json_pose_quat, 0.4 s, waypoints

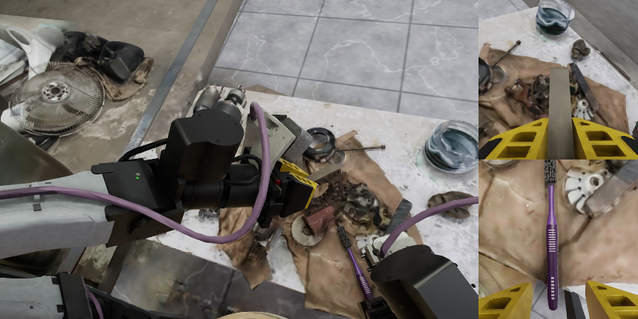R 170 -133 78, 32 20 -93, 56 -83 2, 38. L 282 11 147, 46 -72 -52, -66 -67 34, 15. Camera 95 -23 561, 42 30 -86, 33 -93 -16
{"right": {"position": [0.170, -0.133, 0.078], "rotation": [0.048, -0.938, -0.290, -0.185], "gripper": 0.038}, "left": {"position": [0.282, 0.011, 0.147], "rotation": [0.320, 0.833, -0.253, 0.374], "gripper": 0.015}}

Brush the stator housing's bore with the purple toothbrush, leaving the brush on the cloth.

{"right": {"position": [0.175, -0.122, 0.039], "rotation": [0.060, -0.937, -0.281, -0.200], "gripper": 0.035}, "left": {"gripper": 0.000}}
